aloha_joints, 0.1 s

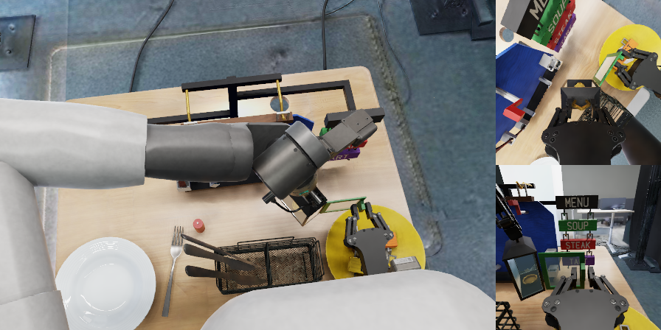R joints -36 42 -41 -106 0 -38 -55, 271 -203 139, 100 1 2, 1 -100 0, 19. L joints -97 12 106 -107 -141 44 48, 304 -91 208, 14 -23 -96, -87 -50 -1, 32. Camera 96 43 912, 36 -5 -93, -13 -99 0
[-1.699, 0.204, 1.842, -1.865, -2.463, 0.760, 0.838, 0.44, -0.632, 0.728, -0.715, -1.842, -0.005, -0.667, -0.959, 0.27]

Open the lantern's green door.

[-1.699, 0.203, 1.842, -1.866, -2.465, 0.761, 0.836, 0.00, -0.632, 0.728, -0.715, -1.841, -0.007, -0.668, -0.959, 0.28]
